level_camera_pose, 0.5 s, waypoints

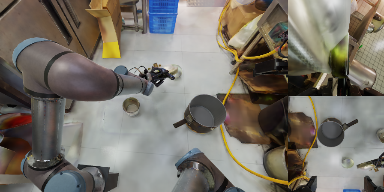R 369 335 258, 6 88 47, -100 2 9, 87. L 118 669 528, 96 -5 27, -18 -85 50, 26. Camera 1209, -3 87 49, 100 4 0
R592584314506588547400502509087 L530667382596495527482415550026

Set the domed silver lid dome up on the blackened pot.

L575696351600499496500401513000
